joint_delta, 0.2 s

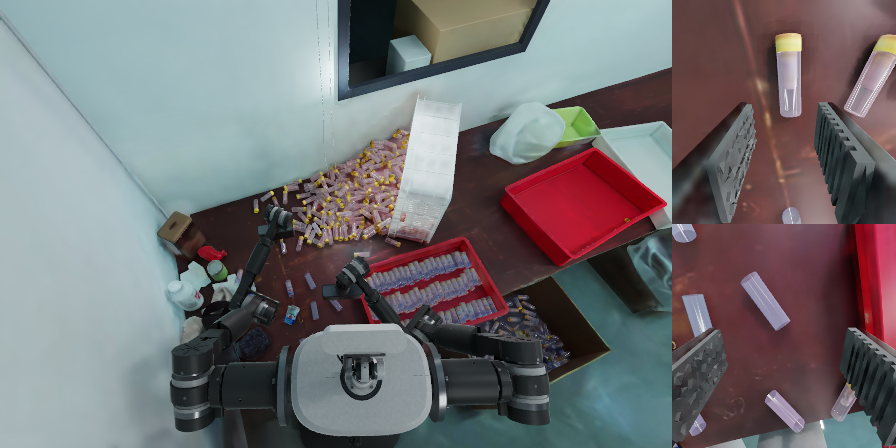R joints -70 113 48 -95 -8 118 40, 351 33 143, 14 2 -99, 5 -100 -1, 61. L joints -124 -98 114 -75 -4 104 -33, 633 301 95, 9 1 -100, 14 -99 0, 31. Camera -93 48 1462, 51 0 -86, -2 -100 -1

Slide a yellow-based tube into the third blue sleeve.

R514509465571525458551499 L503501504515502486498501
